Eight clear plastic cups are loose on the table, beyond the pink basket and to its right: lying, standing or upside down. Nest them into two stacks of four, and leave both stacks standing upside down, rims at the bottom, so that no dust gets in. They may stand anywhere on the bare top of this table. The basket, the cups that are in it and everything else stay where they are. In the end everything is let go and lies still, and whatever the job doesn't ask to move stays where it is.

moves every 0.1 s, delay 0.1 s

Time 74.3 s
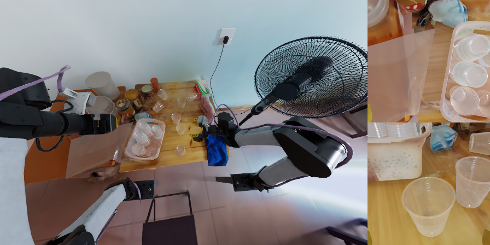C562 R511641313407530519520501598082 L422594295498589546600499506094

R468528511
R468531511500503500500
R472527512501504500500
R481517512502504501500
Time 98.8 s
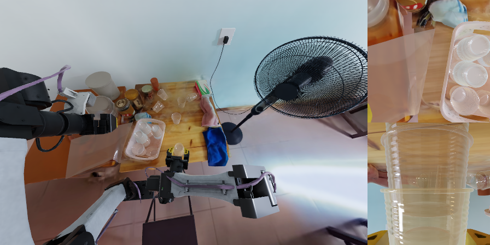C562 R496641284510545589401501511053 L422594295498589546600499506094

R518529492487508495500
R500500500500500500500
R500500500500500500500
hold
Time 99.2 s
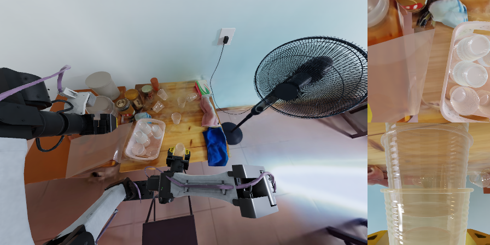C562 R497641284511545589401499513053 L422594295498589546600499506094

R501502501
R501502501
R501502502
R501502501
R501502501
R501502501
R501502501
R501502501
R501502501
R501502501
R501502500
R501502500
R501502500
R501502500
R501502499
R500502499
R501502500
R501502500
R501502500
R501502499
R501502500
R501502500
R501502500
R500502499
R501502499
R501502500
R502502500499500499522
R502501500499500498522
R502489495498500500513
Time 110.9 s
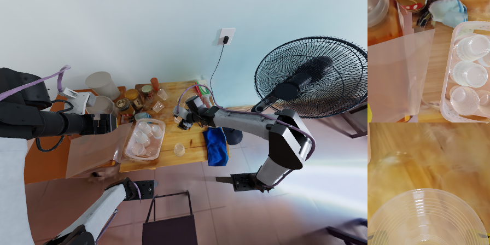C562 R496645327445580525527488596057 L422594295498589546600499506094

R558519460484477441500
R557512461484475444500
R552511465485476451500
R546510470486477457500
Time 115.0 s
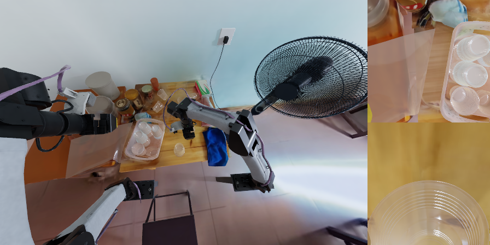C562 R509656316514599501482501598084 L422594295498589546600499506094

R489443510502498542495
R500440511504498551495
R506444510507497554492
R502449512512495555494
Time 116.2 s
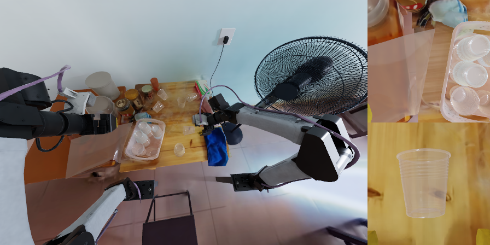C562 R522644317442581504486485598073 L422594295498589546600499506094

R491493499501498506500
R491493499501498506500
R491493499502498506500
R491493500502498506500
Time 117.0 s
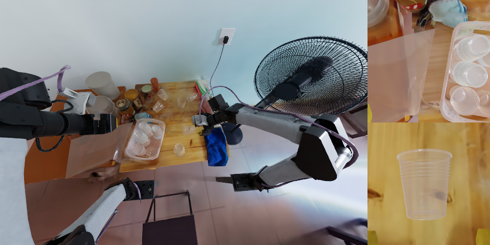C562 R521645316441581504486485598073 L422594295498589546600499506094

R491490500502498506500
R491490500502498506500
R491490500502498506500
R491490500502498506500
R491491500502498506500
R493492500501499505500
R495493499501499503500
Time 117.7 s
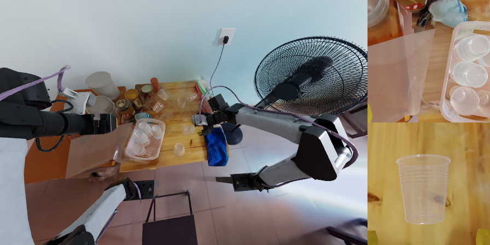C562 R520644317439579504485484598073 L422594295498589546600499506094

R496494499
R497494499
R497494500
R498494500
R498494500
R498494500
R498494500
R498494500
R493499500
R488503500502501502500
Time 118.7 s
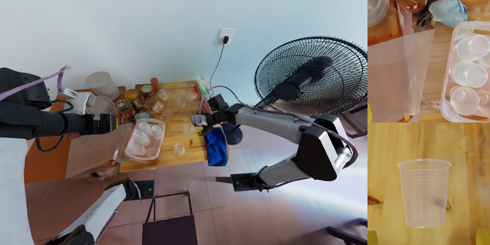C562 R520644316438579503485484598073 L422594295498589546600499506094

R481515501502501502500
R477527503502501502500
R481533505
R487533507
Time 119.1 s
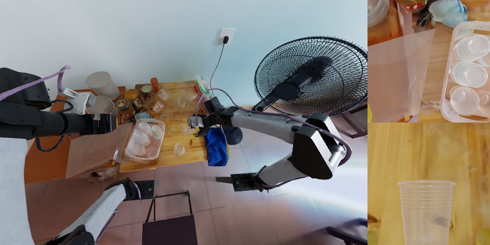C562 R514647315436577503483482597073 L422594295498589546600499506094

R492523508502503500500
R494516510503503500500
R496513508503503499500
R498512506502503499500
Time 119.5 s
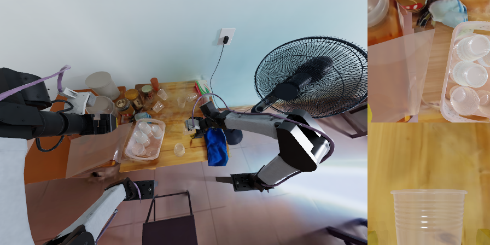C562 R510653315435576503483482597073 L422594295498589546600499506094

R500511504501503498495
R501510504500503498495
R502510504500503497491
R502510504500503497491
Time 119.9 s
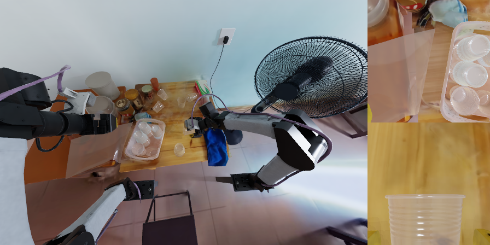C562 R510654316434575504484481597067 L422594295498589546600499506094

R502509503500502497491
R502508503500502497491
R502508503500502497491
R502508503500502498491
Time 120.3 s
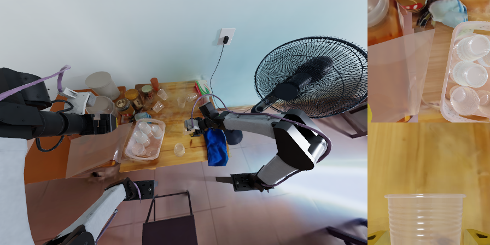C562 R510654316435576504484481597053 L422594295498589546600499506094

R502508504500502497491
R502508503500502497491
R502508503500502498495
R502508503500502497495
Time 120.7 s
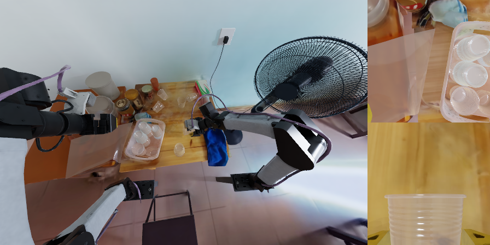C562 R510654316435576504484481597051 L422594295498589546600499506094

R508497503500503495495
R513486503499504493506
R519470499502503486500
R523455497505502480500
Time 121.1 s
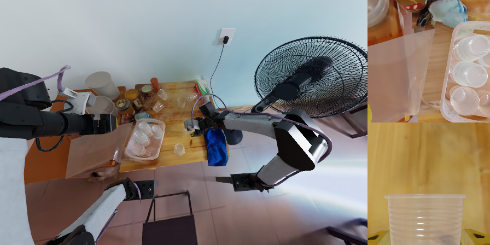C562 R511653315437578503484483597051 L422594295498589546600499506094

R519440496512497471500
R515436492515493463500
R516447488517489455500
R524460486517488450500
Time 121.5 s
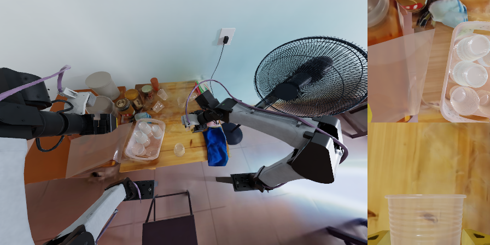C562 R510632315453588512475474593051 L422594295498589546600499506094

R529471489518487447500
R530476493520486446500
R526474492524483449500
R520468490528480453500
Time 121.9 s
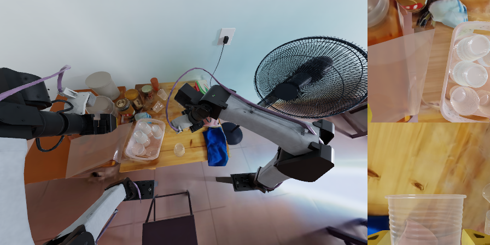C562 R507618310486595527449470581051 L422594295498589546600499506094

R514470485530478456500
R507474483532476458500
R503485481533475459500
R499491480533474459500
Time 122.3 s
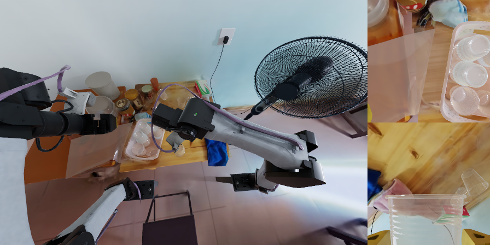C562 R504610300507586551421474556051 L422594295498589546600499506094

R494493479533474464500
R489495478533475468500
R489498482529479473500
R488500485525482477500
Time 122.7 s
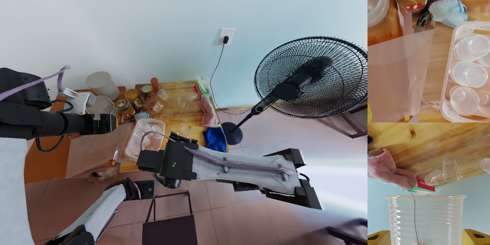C562 R500610288511566574404488525051 L422594295498589546600499506094

R492508496518489483500
R497514504513494488500
R498514508508498493500
R497512508506499496500
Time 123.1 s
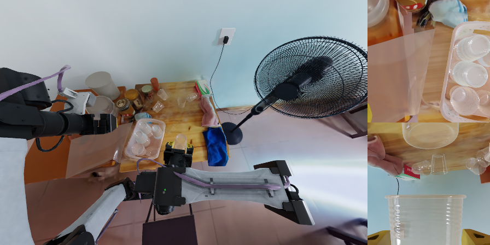C562 R497615283509556582401498512051 L422594295498589546600499506094

R497506508506499497500
R500503508506499496500
R501501508506499495500
R502499508506499494500
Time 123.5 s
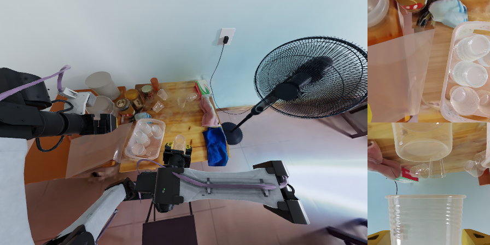C562 R496617283508556582401497512051 L422594295498589546600499506094

R503499507506499494500
R503499507506500494500
R503499507506500494500
R503498508506500494500
R503498508506500494500
R503497507506500494500
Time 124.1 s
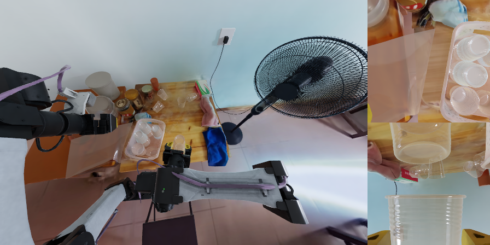C562 R495618283508556582401497512051 L422594295498589546600499506094

R503497507506500494500
R504497507506500494500
R504496508506500495500
R504496508506499495500
R504496507506499495500
R504496507506500495500
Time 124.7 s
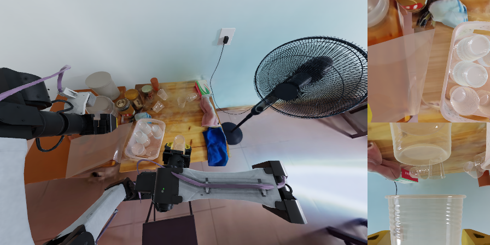C562 R495618283508556582401497512051 L422594295498589546600499506094

R504495507506500495500
R504494508506500495500
R504494508506500495500
R504494507506500495500
R504494507506500495500
R504494507506500495500
R504494507506500495500
R504494507506500495500
R503495507505499495500
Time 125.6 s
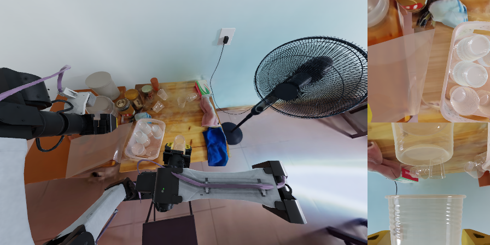C562 R496618283509555583401498512051 L422594295498589546600499506094

R501496506504500497500
R500497505503500498500
R500498503
R500499502
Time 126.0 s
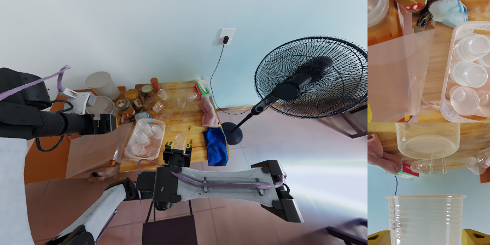C562 R496617284510553584401500512051 L422594295498589546600499506094

R500499502
R500499502
R496509498502500501500
R492519494504500503500
R494523492502500503500
R497522491499500503500
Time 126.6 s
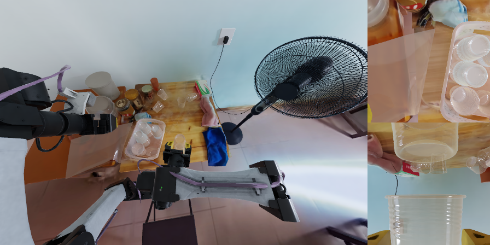C562 R496619284511551585401500512051 L422594295498589546600499506094

R500514492497500504500
R501507493496500504500
R501505495496500503500
R501501495497500503500
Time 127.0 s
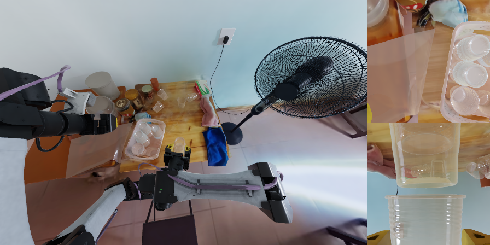C562 R496624283511552585401500513051 L422594295498589546600499506094

R500500496497500503500
R501499496497500503500
R501499496497500503500
R501499496498500503500
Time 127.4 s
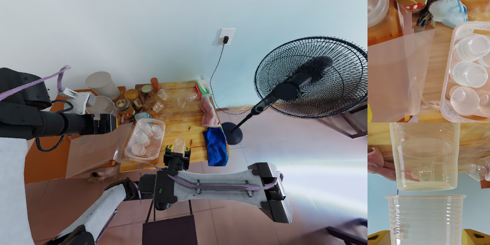C562 R496624283511553584401499513051 L422594295498589546600499506094

R501498496498500503500
R501498496498500503500
R501498496498500503500
R501498496498500503500
R501498496498500503500
R501498496498500503500
R501498496498500502500
R501498496
R501497497
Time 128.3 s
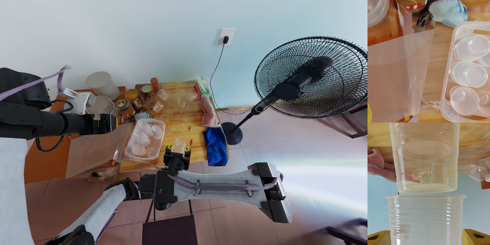C562 R496625282511553584401499513051 L422594295498589546600499506094

R501497497
R501497497
R501497497
R501497497
R501497497
R500496498
R500497499
R500498500
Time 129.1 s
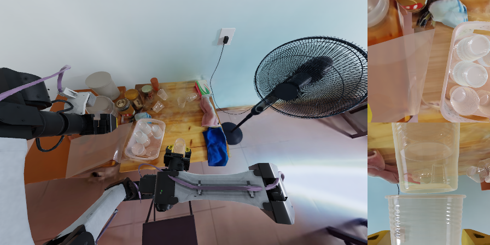C562 R496625282510554583401499513051 L422594295498589546600499506094

R500498500
R500498500
R500497499
R499497498
R499497498
R499498498
R499498498
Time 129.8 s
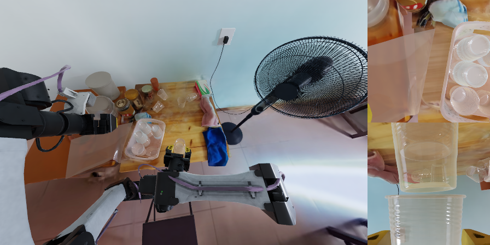C562 R496625281510554583401498513051 L422594295498589546600499506094

R499498499
R499498499
R499498500
R499498500
R499498500
R499498500
R499498500
R499498500
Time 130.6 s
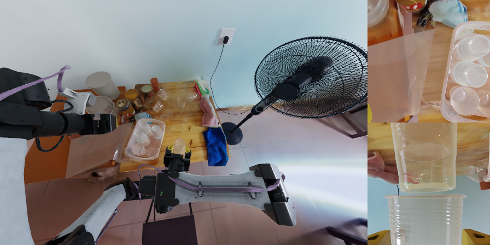C562 R496624281509554583401497513051 L422594295498589546600499506094

hold
hold
hold
hold
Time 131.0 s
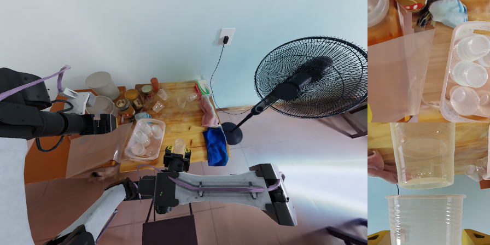C562 R496624281509554583401497513051 L422594295498589546600499506094

hold
R500504500501500498500
R499508500501500497500
R499511500500500496500
R499514500500500495500
R499516500501500494500
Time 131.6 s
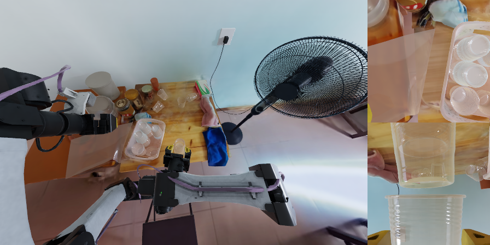C562 R496624281510554583401498513051 L422594295498589546600499506094

R499517500501500494500
R500516500500500495500
R500516500500500495500
R500516500500500495500
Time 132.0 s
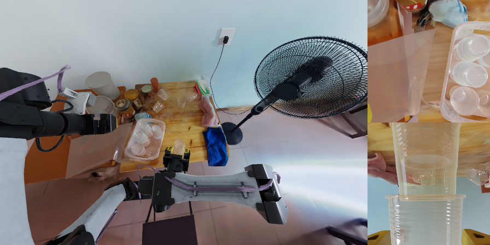C562 R495627281512554583401501513051 L422594295498589546600499506094

R500518500500500494500
R501519500501500495500
R501518500501500496500
R501516500501500497500
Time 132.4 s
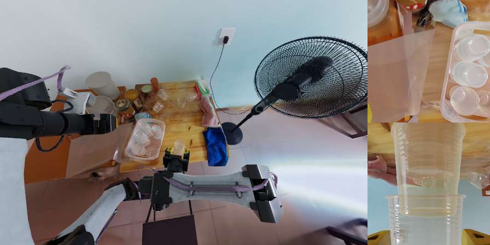C562 R495629281513554583401503514051 L422594295498589546600499506094

R502518500501500497500
R502521500502499496500
R502521501502499496500
R501521501502499497500
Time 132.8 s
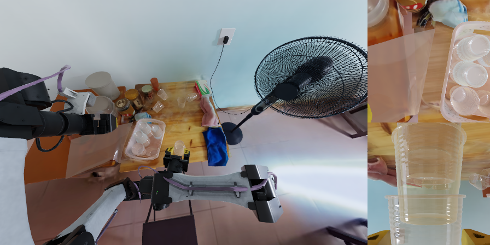C562 R496631281514553583401504514051 L422594295498589546600499506094

R500520501502499497500
R500519501502499497500
R501519501502499497500
R502520501502499497500
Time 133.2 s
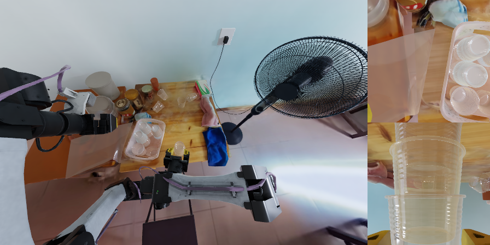C562 R496634281514553583401504514051 L422594295498589546600499506094

R502519501503499497500
R501519501503499497500
R501520502503499497500
R501519502502500497500
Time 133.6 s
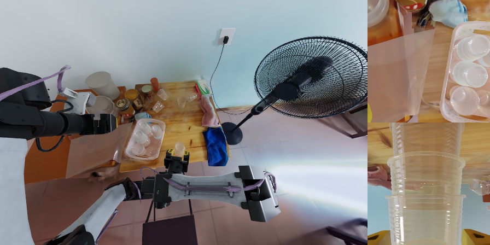C562 R496636281514553584401504514051 L422594295498589546600499506094

R502520501502500497500
R502522501501500497500
R502524501501500497500
R503526501501500497500
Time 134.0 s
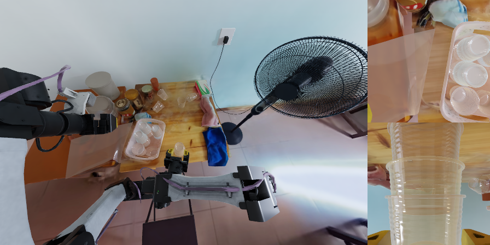C562 R495637281513552585401503513051 L422594295498589546600499506094

R500500500500500500500
hold
hold
hold
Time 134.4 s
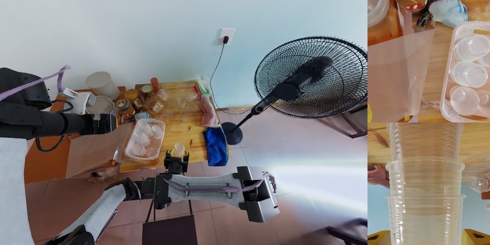C562 R495636281513551585401503513051 L422594295498589546600499506094

R501502501
R501501501
R502501501501500498524
R503501501501500498524
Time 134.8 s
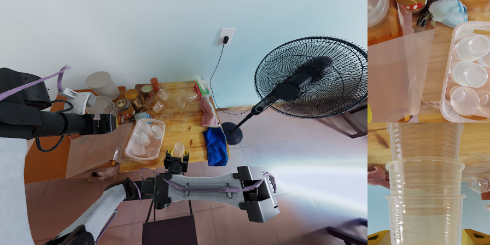C562 R495637281513552585401503513056 L422594295498589546600499506094

R503487499501500499514
R502474496500499500500
R500457491498499506500
R500444487496500511500 L500500500499499501500
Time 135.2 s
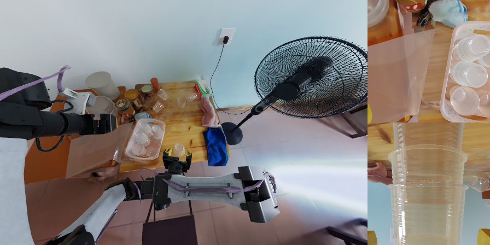C562 R495634280513552585401504513074 L422594295498589546600499506094

R518439491492506518500 L502497506500501502500
R536440498489512523500 L504495511502502504500
R558458505485520523500 L517503525504507506500
R568477509482525522500 L527511536507510507500
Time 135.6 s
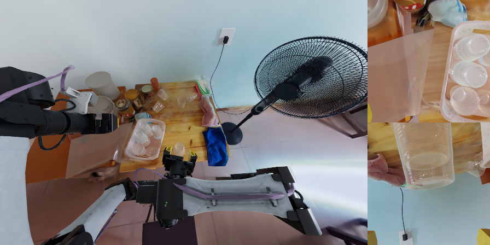C562 R499615277506560580403485518074 L423594296498589546600501503094

R570493511480529521500 L540522546510512508500
R565499509480531522500 L546529551512511508500
R557499506481533526500 L550526555516507508500
R551498504482534529500 L552519559521503507500
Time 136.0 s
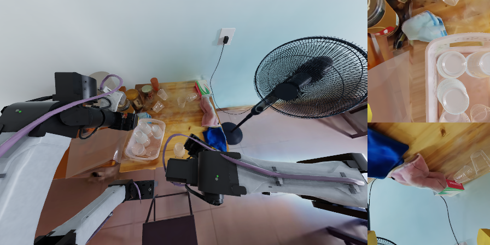C562 R522608282512575565418470549074 L439603306502587550598508484094

R546498504483536531500 L553515561525497504500
R542498504484537531500 L553513561527494501500
R537498505486537531505 L553512560528490497495
R534498506487538531505 L553511559529487495495
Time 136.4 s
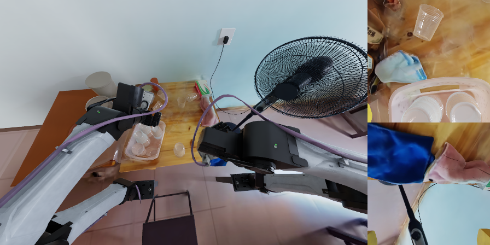C562 R540605286510587548454461580075 L459613321501578563596516478093

R532497506489538531506 L554510557529485492495
R530496507491539531500 L554511555529484490500
R529496508493539530505 L555506555529483487500
R528496510495540530500 L556502555529482484500
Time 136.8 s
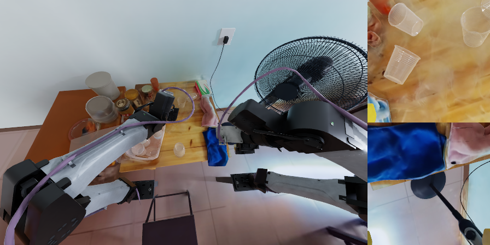C562 R555602289502593536502464593083 L478623335499563577598517488087

R528495513497540529505 L555502553527483483500
R528494514499540528500 L556499553526485482500
R528492516501540528505 L539509540521486485500
R529492517503540527500 L523523526516488489500
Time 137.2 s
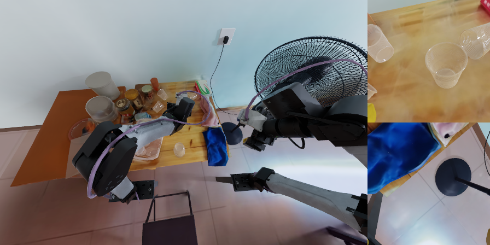C562 R570599292495594534552473581089 L496632349495549587600508501087

R531491519506540525505 L504523520510489493500
R533490520508539524500 L496519521507491495500
R533490521509537521500 L496508518505494496500
R534490522510535518500 L498501516504496497500
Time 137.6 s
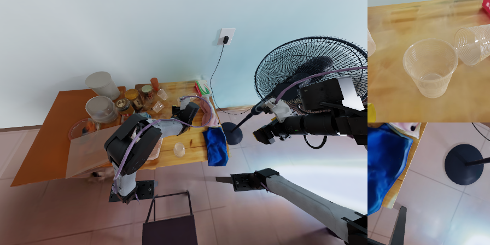C562 R584597295493591540587486547094 L500643354491544589600504507087

R530493518508528514500 L497497512504497497500
R528495514507524510500 L498497509503497498500
R520498508504517507500 L499500507502498499500
R514501505502512505500 L499501506502498499500
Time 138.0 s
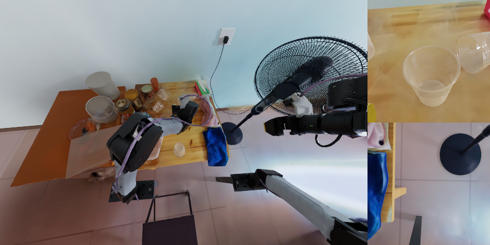C562 R596596297497590544599496515094 L500642356491543590600502509087

R507501506502506503500 L499501506502498499500
R502501507502503502500 L498501506502498499500
R500500508503501502500 L498501506502498499500
R500500509503500502500 L498501506
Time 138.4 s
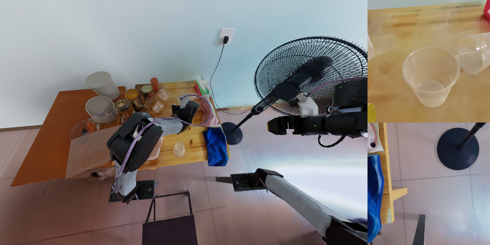C562 R599596296499590543600498507094 L500642356491543590600502509087

R500500509503500501500 L498502505
R500500509503500501500 L498502505
R500499510503500501500 L498501505
R500499510504500501500 L499500504
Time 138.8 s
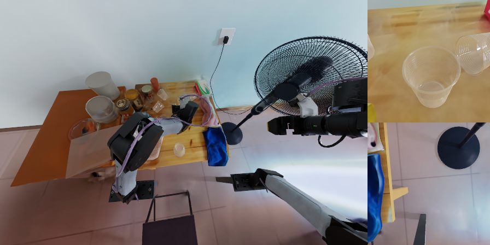C562 R599596296499591542600498507094 L500643357491543590600502509087

R500499510504500501500 L499499504
R500498510504500501500 L499500504
R500498510504500501500 L499500504
R500498510504500501500 L499500504
R500498510504500501500 L499500504
R500498510504500501500 L499500504
R500498510504500501500 L498499503
